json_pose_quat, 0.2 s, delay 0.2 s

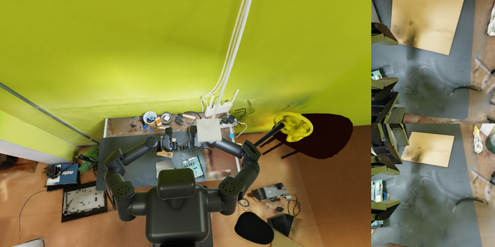R 356 -73 91, 0 30 -95, 0 -95 -30, 49. L 354 18 83, 1 -26 -97, 1 -96 26, 62. Camera 13 -34 1352, 40 -2 -92, -5 -100 1
{"right": {"position": [0.356, -0.073, 0.091], "rotation": [0.150, -0.989, -0.002, -0.002], "gripper": 0.049}, "left": {"position": [0.354, 0.018, 0.083], "rotation": [0.132, 0.991, 0.007, 0.003], "gripper": 0.062}}

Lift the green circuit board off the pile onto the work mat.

{"right": {"position": [0.335, -0.087, 0.094], "rotation": [0.160, -0.987, -0.020, 0.002]}, "left": {"position": [0.331, 0.004, 0.085], "rotation": [0.136, 0.990, 0.020, 0.005]}}
